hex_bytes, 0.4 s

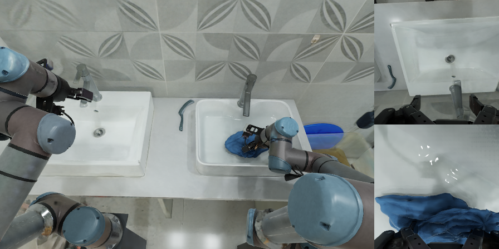R 314 911 488, -14 95 27, -89 0 -46, 80. L -386 561 490, 0 88 47, -100 -3 5, 87. Camera 970, 0 83 56, 100 0 0

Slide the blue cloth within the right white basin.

7E27F77C9800800800160800800800800800800005
